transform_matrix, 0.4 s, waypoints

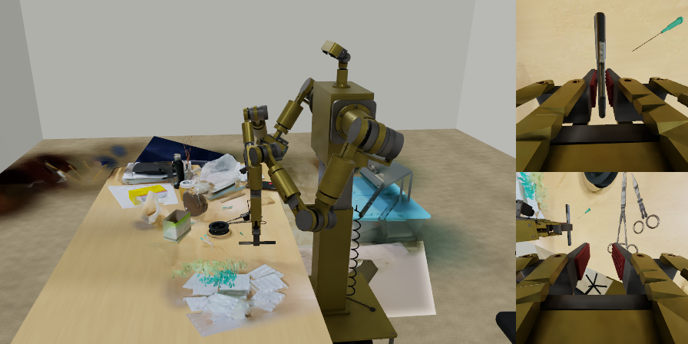R 352 25 120, -5 49 -87, 7 -87 -50, 33. L 365 233 14, -1 -1 -100, -10 -100 1, 12. Camera 527 1774 862, -10 -93 -34, -99 11 0
right matrix: 0.996 0.072 -0.051 0.352 0.088 -0.865 0.493 0.025 -0.008 -0.496 -0.868 0.120; gripper: 0.033
left matrix: 0.995 -0.097 -0.011 0.365 -0.097 -0.995 -0.006 0.233 -0.010 0.007 -1.000 0.014; gripper: 0.012

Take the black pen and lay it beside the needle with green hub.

right matrix: 0.996 0.075 -0.048 0.352 0.089 -0.863 0.498 0.024 -0.004 -0.500 -0.866 0.120; gripper: 0.035
left matrix: 0.995 -0.094 -0.014 0.365 -0.094 -0.996 -0.010 0.232 -0.013 0.011 -1.000 0.015; gripper: 0.048
